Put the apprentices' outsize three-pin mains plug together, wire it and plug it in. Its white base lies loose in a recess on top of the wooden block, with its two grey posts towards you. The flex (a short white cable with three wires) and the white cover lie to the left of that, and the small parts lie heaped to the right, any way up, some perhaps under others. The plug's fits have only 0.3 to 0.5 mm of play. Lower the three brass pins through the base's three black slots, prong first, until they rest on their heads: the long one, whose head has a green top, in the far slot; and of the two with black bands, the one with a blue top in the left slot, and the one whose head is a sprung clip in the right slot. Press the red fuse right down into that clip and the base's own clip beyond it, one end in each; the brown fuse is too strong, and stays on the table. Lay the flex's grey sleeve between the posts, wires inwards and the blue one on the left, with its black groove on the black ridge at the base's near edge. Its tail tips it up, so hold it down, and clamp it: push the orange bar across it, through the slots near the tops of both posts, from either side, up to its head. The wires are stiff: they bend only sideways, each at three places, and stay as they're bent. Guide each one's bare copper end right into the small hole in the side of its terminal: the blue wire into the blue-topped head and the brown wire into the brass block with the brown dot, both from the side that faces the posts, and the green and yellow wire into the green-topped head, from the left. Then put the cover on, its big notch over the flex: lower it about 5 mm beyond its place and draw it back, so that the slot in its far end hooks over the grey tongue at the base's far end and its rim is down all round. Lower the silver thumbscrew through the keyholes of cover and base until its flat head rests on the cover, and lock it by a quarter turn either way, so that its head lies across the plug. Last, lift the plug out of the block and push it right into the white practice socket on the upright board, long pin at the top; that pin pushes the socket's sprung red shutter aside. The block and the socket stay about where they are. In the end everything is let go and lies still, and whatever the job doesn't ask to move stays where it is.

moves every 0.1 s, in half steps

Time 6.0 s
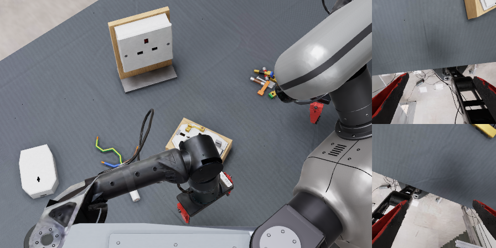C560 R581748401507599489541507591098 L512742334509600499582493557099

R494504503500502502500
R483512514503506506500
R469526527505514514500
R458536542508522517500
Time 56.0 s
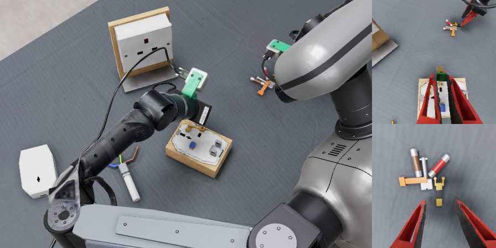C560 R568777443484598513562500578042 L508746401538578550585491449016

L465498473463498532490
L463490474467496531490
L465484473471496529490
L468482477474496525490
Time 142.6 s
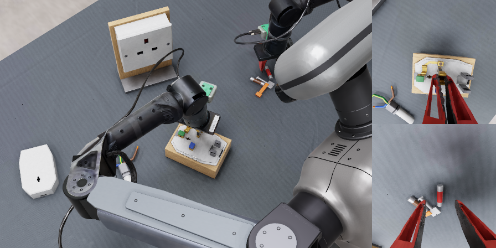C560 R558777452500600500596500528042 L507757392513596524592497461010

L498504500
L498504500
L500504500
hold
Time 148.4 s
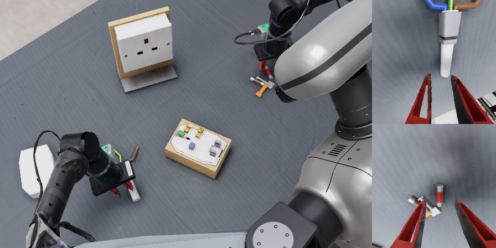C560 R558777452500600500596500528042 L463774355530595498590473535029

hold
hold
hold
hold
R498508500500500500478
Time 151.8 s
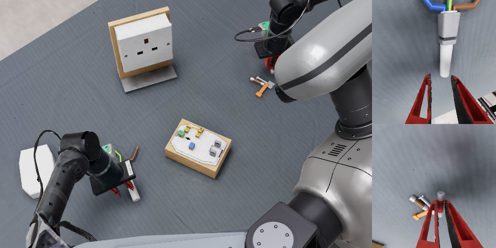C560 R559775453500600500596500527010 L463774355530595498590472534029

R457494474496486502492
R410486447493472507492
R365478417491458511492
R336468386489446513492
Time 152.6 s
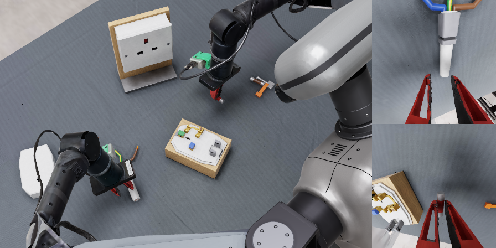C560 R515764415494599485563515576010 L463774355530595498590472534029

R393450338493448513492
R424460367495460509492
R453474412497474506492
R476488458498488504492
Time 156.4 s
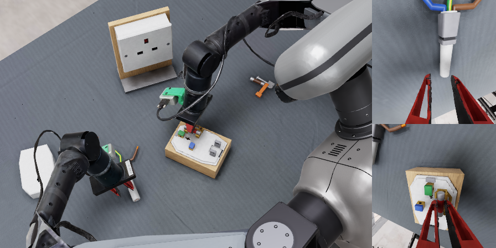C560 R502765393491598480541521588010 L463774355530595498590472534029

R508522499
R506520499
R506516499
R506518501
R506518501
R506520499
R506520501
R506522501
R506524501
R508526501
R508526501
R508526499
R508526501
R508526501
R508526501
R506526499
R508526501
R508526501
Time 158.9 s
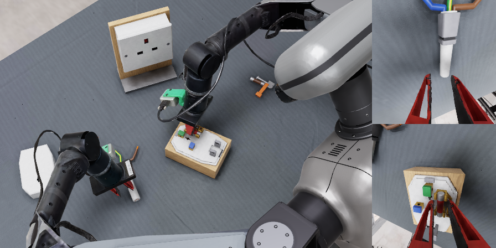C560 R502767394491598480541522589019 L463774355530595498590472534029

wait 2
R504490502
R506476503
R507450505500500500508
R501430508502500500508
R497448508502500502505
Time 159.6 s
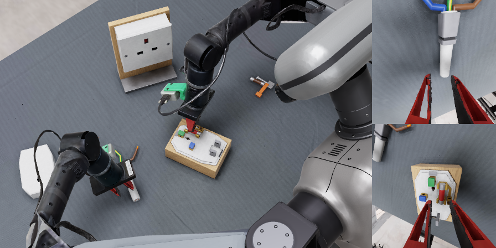C560 R502759394492598480541522589026 L463774355530595498590472534029

R497476506
R502494502
R504498500
R506498499
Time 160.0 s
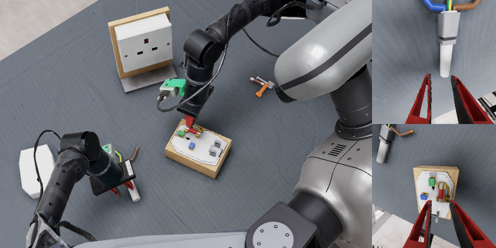C560 R502757394491598480541522589026 L463774355530595498590472534029

hold
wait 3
R502502502
R507504509502494500500
R514510519504486502500
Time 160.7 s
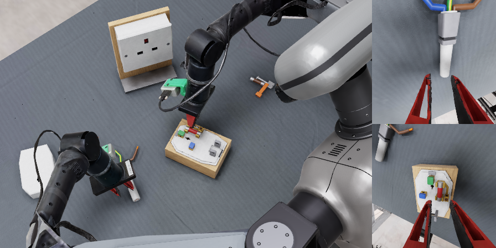C560 R503757395491598480538521590026 L463774355530595498590472534029

R521516530506478503500
R530522539506474503500
R541528546506470503500
R548530554508464503500
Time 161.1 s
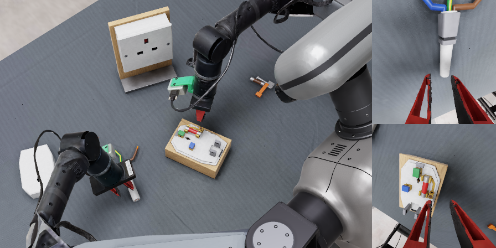C560 R509760402492598483517518597026 L463774355530595498590472534029

R554534557510462503500
R558534561510460503500
R564536560508456501500
R568536562510456501500
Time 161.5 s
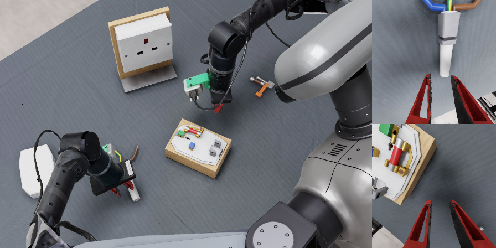C560 R520766412494599488484511598026 L463774355530595498590472534029

R570536561510456499500
R574534557508454499500
R574532555508456499500
R575530551508458497500
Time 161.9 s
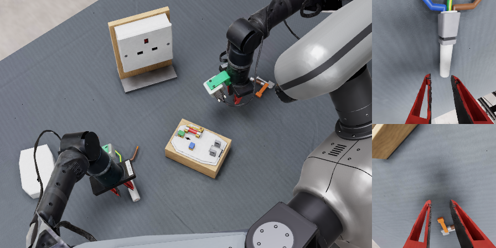C560 R533771423497600492451505587026 L463774355530595498590472534029

R571526547508460497500
R566524542508464497500
R562520536506468495500
R553518531506472495500
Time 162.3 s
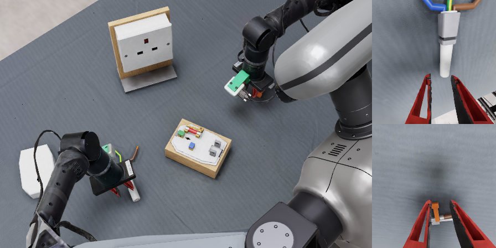C560 R544775430500600497430502571026 L463774355530595498590472534029

R543514526504478498500
R534512517504482498500
R523508512502490498500
R510506503
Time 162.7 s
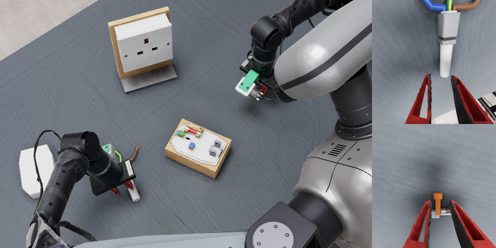C560 R549777433501600498423502563026 L463774355530595498590472534029

R504502502
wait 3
R500504498
R500506498
R502506496
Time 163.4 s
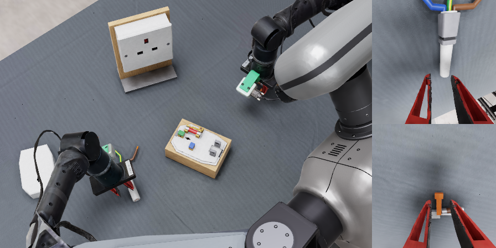C560 R550777433502600498423502563026 L463774355530595498590472534029

R500506498500498502500
R500506498
R502506498
R500506498
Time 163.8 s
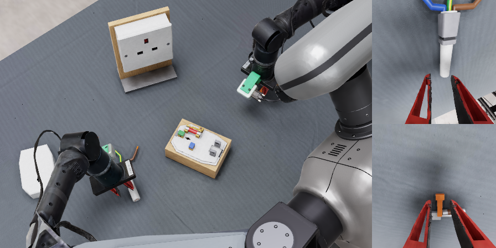C560 R550778433501600498422502562026 L463774355530595498590472534029

R500506498
R498506500
R498508500
R498508500
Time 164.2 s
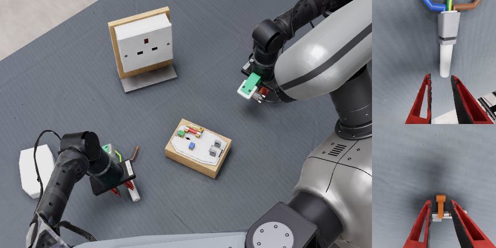C560 R550779432501600498422502562026 L463774355530595498590472534029

R498506498
R496506500
R496506500
R496508502
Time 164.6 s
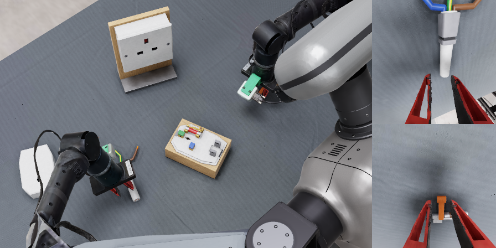C560 R551780432501600498422502562026 L463774355530595498590472534029

R496508502
R496508502
R496508500
R496508500
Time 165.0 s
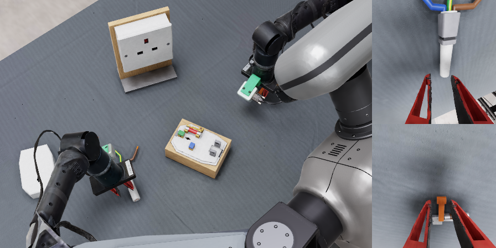C560 R551781432501600498422502562026 L463774355530595498590472534029

R496508500
R496506500
R496506500
R496508500
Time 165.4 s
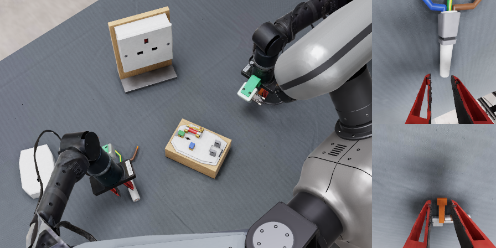C560 R551782432501600498422502562026 L463774355530595498590472534029

R496508500
R496508498
R496508500
R496508500
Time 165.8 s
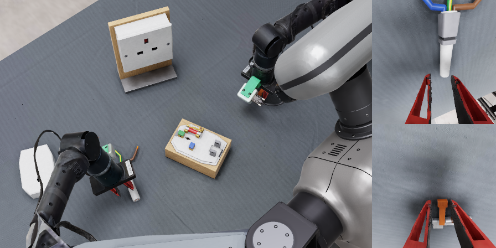C560 R551783432501600498422502562026 L463774355530595498590472534029

R496506500
R500500500
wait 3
R498500500500500500475
R498500500500500500475
R500500500500500500486
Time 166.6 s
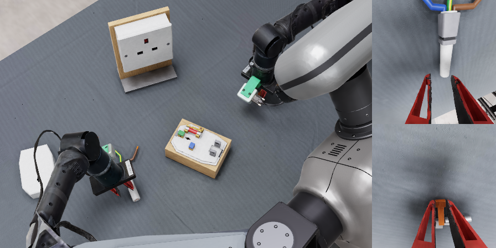C560 R551783432501600498422502562015 L463774355530595498590472534029

R500500500500500500486
R500500500500500500486
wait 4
R502482502
R504462504500502498490
R503466506
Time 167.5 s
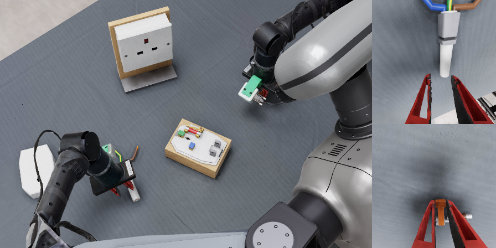C560 R551780431502600497422503562015 L463774355530595498590472534029

R499480510
R501492506
R500496502
R500496502
R500496502
R500496502
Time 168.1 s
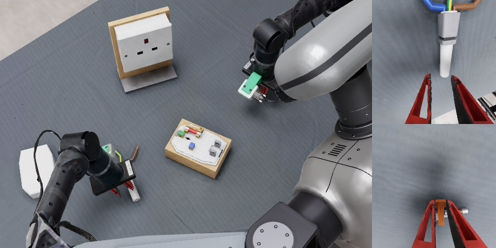C560 R551778432502600498422503563015 L463774355530595498590472534029

hold
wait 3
R500500500500498500490
R500500500500494500490
R500500500500486500490
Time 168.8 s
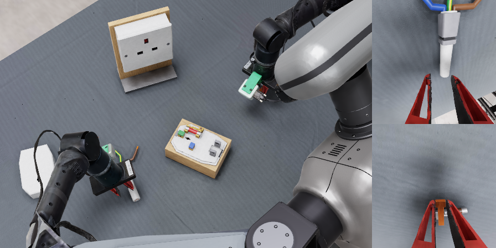C560 R551778432502600498420503561015 L463774355530595498590472534029

R500502500500480500490
R500502498498474500490
R500502498498468498490
R500504496498464498490
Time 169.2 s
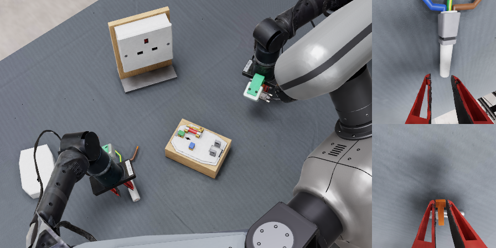C560 R552778432503600498410503543015 L463774355530595498590472534029

R498504496498462498490
R496504496498458498490
R496506496496454498490
R496506496496452498490
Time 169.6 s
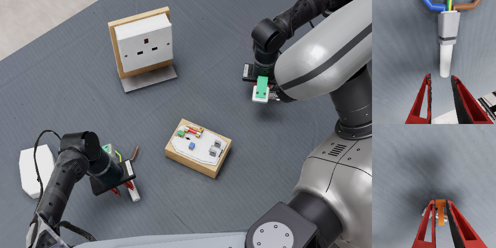C560 R552778432504600497401505512015 L463774355530595498590472534029

R498506496496452498490
R497506494496450498490
R495506494496448498490
R495506494494448499490
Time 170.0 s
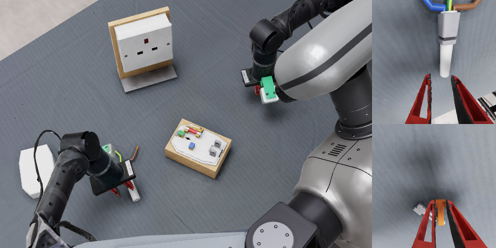C560 R551778432506600496404505474015 L463774355530595498590472534029

R495506494494450499490
R496506496494452499490
R497508494494452499490
R497508494496454498490
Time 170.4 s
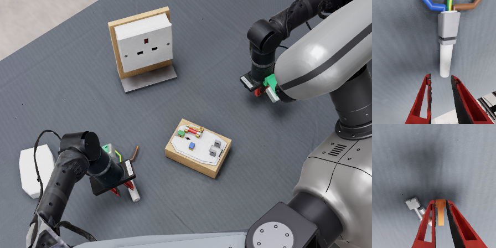C560 R551779432508600495419504442015 L463774355530595498590472534029

R497506492496456498490
R497508492494458499490
R497508492494464499490
R497508494494470501490
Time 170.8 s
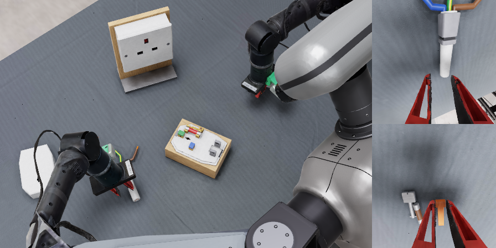C560 R550779431510599495439502421015 L463774355530595498590472534029

R499506494496472500490
R499506494496478498490
R499506494496484498490
R497506494498490500490
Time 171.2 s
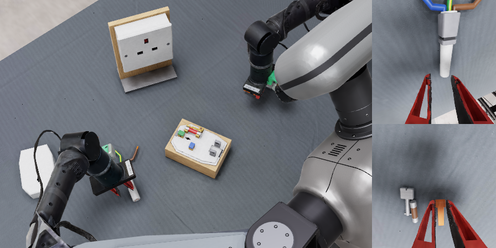C560 R550779431511599494451500413015 L463774355530595498590472534029

R500506496
R500506496
R500506498
R500506498
R500506498
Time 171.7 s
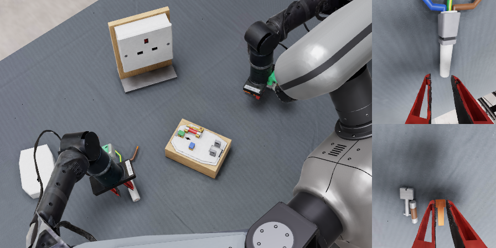C560 R550780431511599494452500413015 L463774355530595498590472534029

R500504496
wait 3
R498504500
R498508500
R498510500
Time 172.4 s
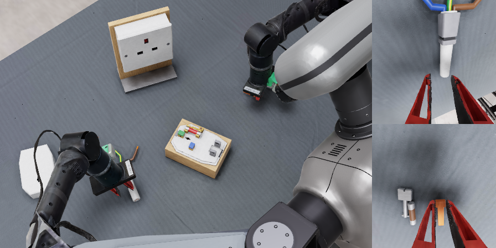C560 R550781430511599494452500412015 L463774355530595498590472534029

R500510498
R498508498
R498510500
R498506500
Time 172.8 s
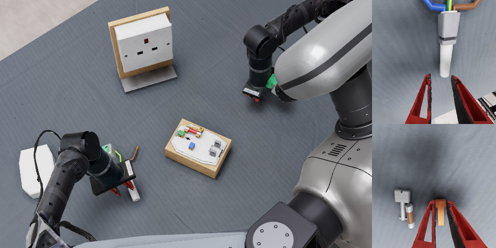C560 R550782430511599494452500412015 L463774355530595498590472534029

hold
R500500500500500500514
R500500500500500500511
R500500502500502500509
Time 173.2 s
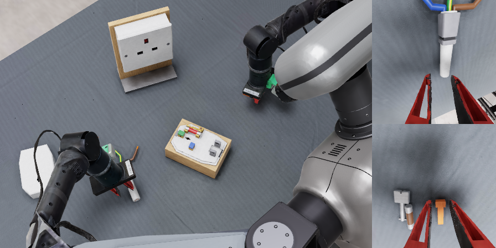C560 R550783430511599494452500412025 L463774355530595498590472534029

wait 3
R502488504
R505476506
R502456504500502500505
R501438506502500500505
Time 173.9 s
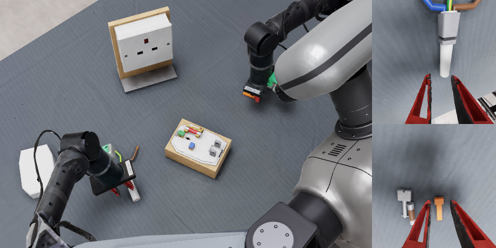C560 R550778429511599493451499413028 L463774355530595498590472534029

R499454508
R497478508
R502492504
R504496502
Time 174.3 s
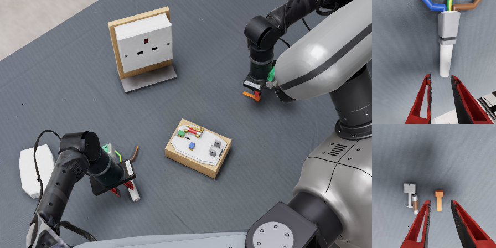C560 R550774430511599494452500412029 L463774355530595498590472534029

R504496500
R504496502
hold
hold
hold
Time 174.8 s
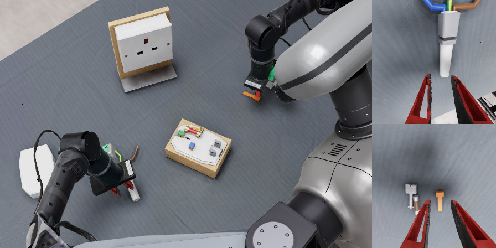C560 R550774430511599494452500412029 L463774355530595498590472534029

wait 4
R500502500500504500500
R500502502502510502500
R502502502504514502500
R502502504506516503500
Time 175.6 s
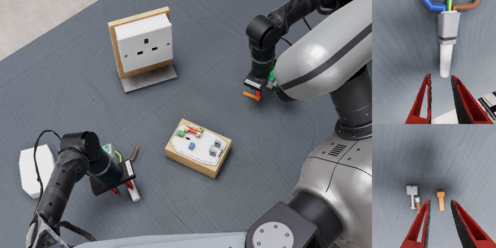C560 R550774431510599495445502416029 L463774355530595498590472534029

R502504504506520503500
R503504506507524505500
R505506506507528505500
R507506505509530505500
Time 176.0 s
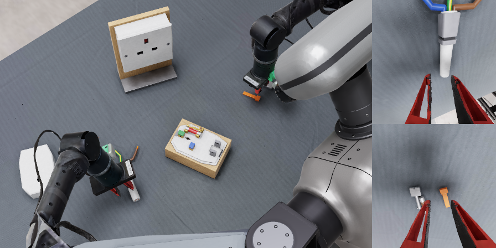C560 R550773432506600500430504428029 L463774355530595498590472534029

R504506504509532507500
R504504502507534509500
R506504503507538509500
R507504505507540511500
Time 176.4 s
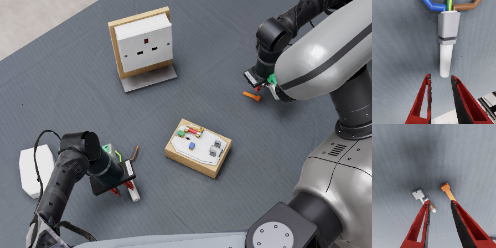C560 R551773434500600505414503450029 L463774355530595498590472534029

R506504503507540513500
R506502503505542514500
R506502501503544514500
R504500502504546516500
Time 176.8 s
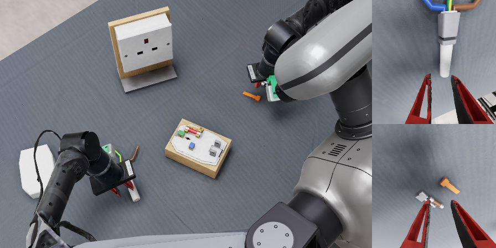C560 R552773435493599511402495480029 L463774355530595498590472534029

R504498500504546518500
R504498500502544518500
R506496499500544520500
R506496501498546520500
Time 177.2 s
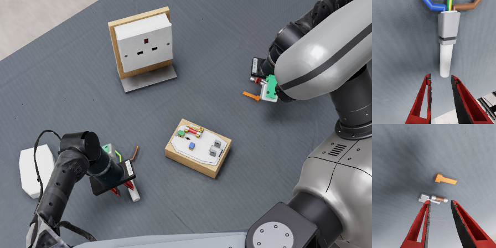C560 R552771435483597516403481514029 L463774355530595498590472534029

R504494498496546520500
R502494498496544520500
R502492496496542522500
R504492496494542523500
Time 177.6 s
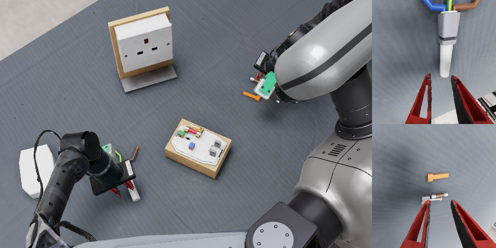C560 R551768435474594521417467545029 L463774355530595498590472534029

R504492496492542521500
R504490496492540521500
R501490494492536521500
R501490494490534521500
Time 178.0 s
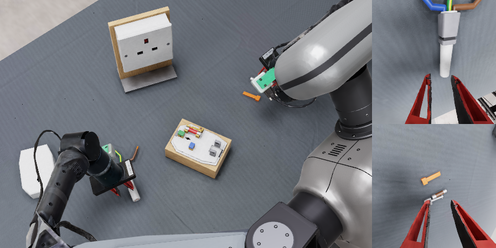C560 R551766435466591524439459568029 L463774355530595498590472534029

R501490494490534521500
R503490494490530519500
R503492492490526517500
R501492494489526515500
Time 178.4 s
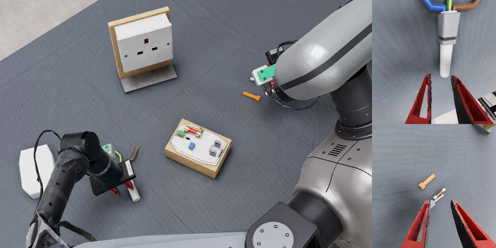C560 R551763434460588526462458582029 L463774355530595498590472534029

R501492494491522515500
R499492494493518513500
R504494496493516511500
R502496496493512509500
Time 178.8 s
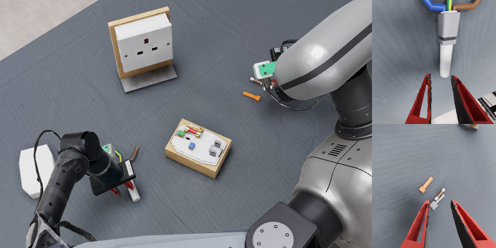C560 R551761433456585528477460588029 L463774355530595498590472534029

R502498498495510507500
R500500496496506504500
R500502496
R502504496
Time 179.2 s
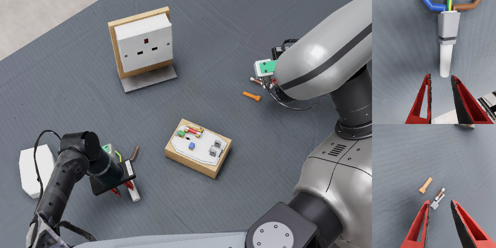C560 R551760433455585528481460590029 L463774355530595498590472534029

R500504498
R500504498
hold
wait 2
R498504500500502502500
